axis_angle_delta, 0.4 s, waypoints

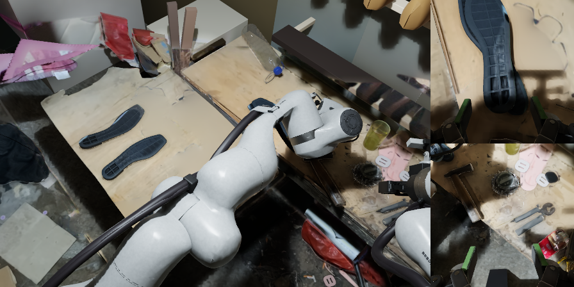R 420 -391 296, 34 0 -94, 0 -100 0, 74. L 681 -173 112, 42 20 -89, 53 -85 6, 77. Camera -4 43 1206, 49 5 -87, 10 -99 0

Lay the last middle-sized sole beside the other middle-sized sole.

right position: 0.0 0.0 0.0; rotation: -0.85 0.52 -0.09 0.1; gripper: 7.4
left position: 1.8 1.1 -3.5; rotation: -0.20 0.76 -0.62 0.8; gripper: 7.7
